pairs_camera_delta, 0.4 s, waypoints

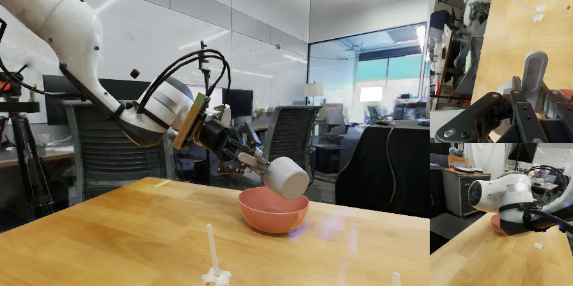R 98 50 513, 68 47 -57, -48 87 15, 20. Camera 291, -1 -99 -15

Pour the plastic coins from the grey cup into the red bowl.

position x=+4 y=+5 z=+18 rotation rx=-19.4 ry=-8.1 rz=+0.1 grip=-20
